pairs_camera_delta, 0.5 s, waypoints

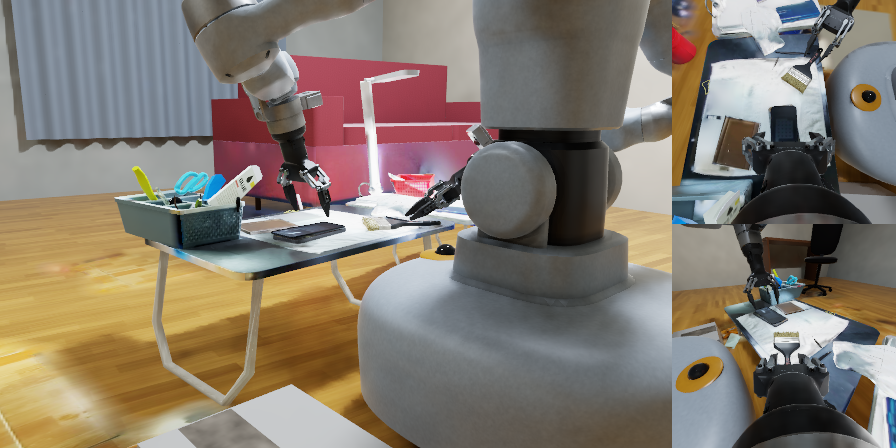R 174 -20 1257, -83 56 3, -9 -20 98, 47. L -51 -22 1158, 24 89 40, 68 14 -72, 101. Camera 259, 0 -98 -20

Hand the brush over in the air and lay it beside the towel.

R: position x=-2 y=+13 z=+2 rotation rx=+0.1 ry=+0.0 rz=+0.0 grip=-1 | L: position x=+32 y=-39 z=-29 rotation rx=+4.6 ry=+0.8 rz=-4.5 grip=+1
